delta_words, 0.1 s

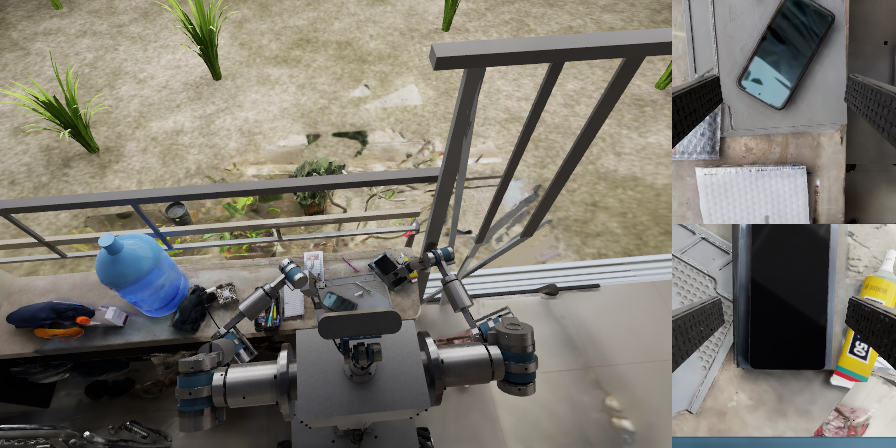R 241 1544 704, -23 93 29, 79 0 62, 92. L -73 1493 563, 34 94 3, 9 0 -100, 91. Camera 1602, -2 85 53, 100 2 0

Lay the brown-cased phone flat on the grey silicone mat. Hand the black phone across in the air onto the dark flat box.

R up 11 near 1 tipaway 0 open 1 L open 2
